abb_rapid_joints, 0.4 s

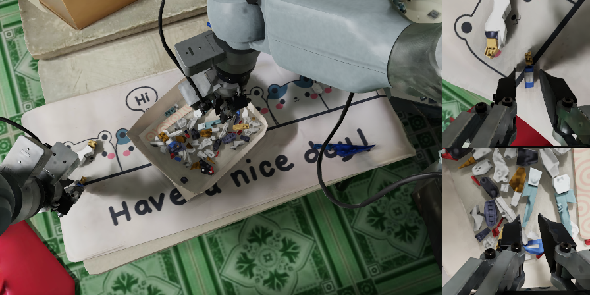R joints 29 79 -92 65 32 -16 -59, 488 -2 26, -15 10 -98, 88 47 -9, 17. L joints -48 -32 128 -118 -97 13 -22, 358 250 16, 30 -17 -94, -56 -83 -3, 22. Camera 131 -9 980, 30 1 -95, 2 -100 0
T_ROB_R: MoveAbsJ [28.7,79.4,-91.7,64.7,32.0,-15.5,-59.4], vmax, fine, tool0;
T_ROB_R: g_MoveTo 16.8;
T_ROB_L: MoveAbsJ [-48.2,-31.8,127.9,-118.0,-96.8,13.1,-21.6], vmax, fine, tool0;
T_ROB_L: g_MoveTo 22.3;

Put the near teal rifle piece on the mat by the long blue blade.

T_ROB_R: MoveAbsJ [26.2,78.9,-88.8,64.1,28.5,-16.1,-60.3], vmax, fine, tool0;
T_ROB_R: g_MoveTo 16.7;
T_ROB_L: g_MoveTo 22.9;
